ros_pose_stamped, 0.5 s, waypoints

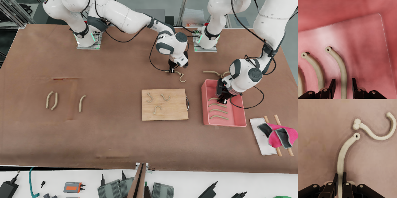R 286 199 15, 0 0 -100, 100 -1 0, 11. L 525 553 21, 1 0 -100, -96 28 -1, 35. Camera 839 27 932, -32 0 -95, -1 100 0
right_pose: {position: {x: 0.2857, y: 0.1992, z: 0.0154}, orientation: {x: 0.712, y: 0.702, z: -0.001, w: 0.001}}
right_gripper: {position: 0.0115}
left_pose: {position: {x: 0.5245, y: 0.5527, z: 0.0213}, orientation: {x: -0.598, y: 0.802, z: -0.004, w: 0.002}}
left_gripper: {position: 0.0350}

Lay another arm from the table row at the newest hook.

right_pose: {position: {x: 0.2854, y: 0.2017, z: 0.0174}, orientation: {x: 0.712, y: 0.702, z: -0.002, w: -0.001}}
right_gripper: {position: 0.0001}
left_pose: {position: {x: 0.5230, y: 0.5526, z: 0.0224}, orientation: {x: -0.603, y: 0.798, z: -0.002, w: -0.001}}
left_gripper: {position: 0.0352}
